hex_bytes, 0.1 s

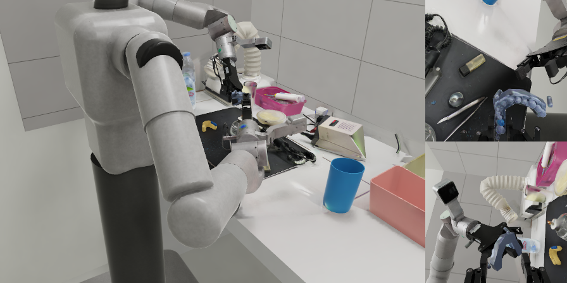R 100 442 1033, 6 -6 100, 15 99 5, 45. L 74 464 1127, 17 69 -70, -53 -54 -66, 15. Camera 638, 0 48 88, 100 0 0

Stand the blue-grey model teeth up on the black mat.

7FC7FB80380D7FD80E5767957E881889E77C7E4FFF
